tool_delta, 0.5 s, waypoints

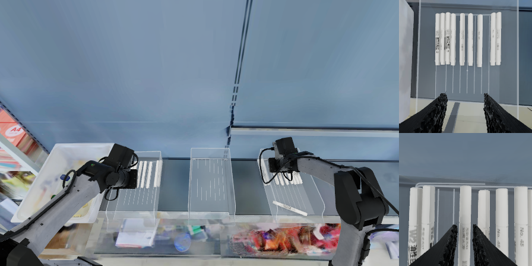R 352 863 524, -1 90 44, 100 0 3, 20. L -276 731 383, -2 91 41, 100 1 4, 44. Camera 890, -1 76 65, 100 1 0

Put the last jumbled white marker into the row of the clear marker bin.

R484513450495494516499 L500500500500500500501
